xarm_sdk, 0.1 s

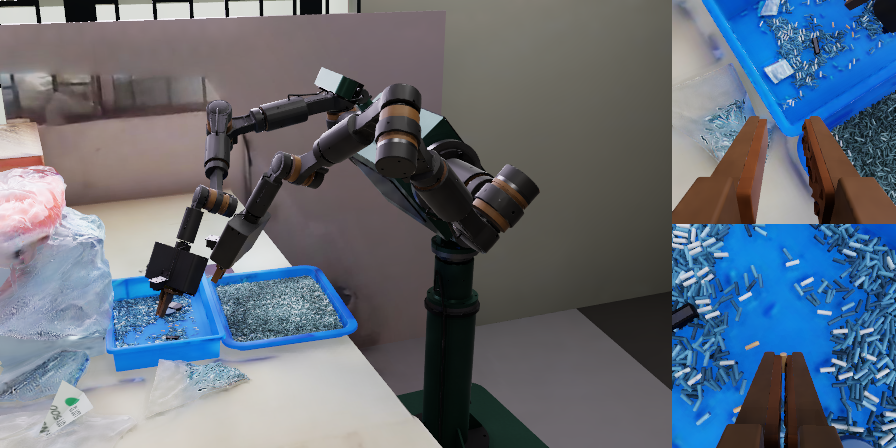R 750 -33 43, 43 26 -87, 52 -85 1, 1. L 657 164 197, 41 -28 -87, -61 -80 -3, 14. Base. Head 0 62. Camera 982 1605 840, -35 -87 -34, -93 38 0
right.set_servo_cartesian([749.6, -33.0, 42.6, 179.4, -30.1, 31.9])
right.set_gripper_position(12)
left.set_servo_cartesian([656.6, 163.5, 197.1, -177.9, -29.7, -38.3])
left.set_gripper_position(169)
base.move(0.0, 0.0, 0.0)
head.move(0.0, 61.9)

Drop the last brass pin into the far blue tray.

right.set_servo_cartesian([749.2, -33.0, 42.5, 179.4, -30.1, 31.9])
right.set_gripper_position(0)
left.set_servo_cartesian([656.6, 163.6, 196.8, -177.9, -29.7, -38.2])
left.set_gripper_position(170)
base.move(-0.1, 0.0, 0.0)
head.move(0.0, 62.1)
